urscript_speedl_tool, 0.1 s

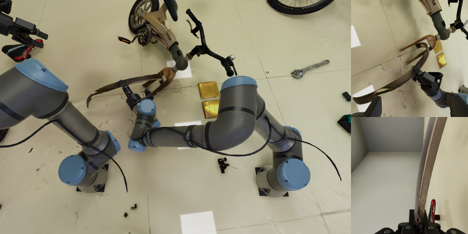R -302 819 612, -58 -6 81, -2 100 6, 8. L -555 563 634, 70 71 8, 70 -68 -21, 88. Camera 1001, -1 90 44, 100 2 0

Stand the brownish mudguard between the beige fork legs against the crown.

speedl(in_tool([0.039, 0.033, -0.003, 0.00, 0.00, 0.00]), a=5) # right
rq_move(255) # right
speedl(in_tool([0.000, 0.000, 0.000, 0.00, 0.00, 0.00]), a=5) # left
rq_move(0) # left
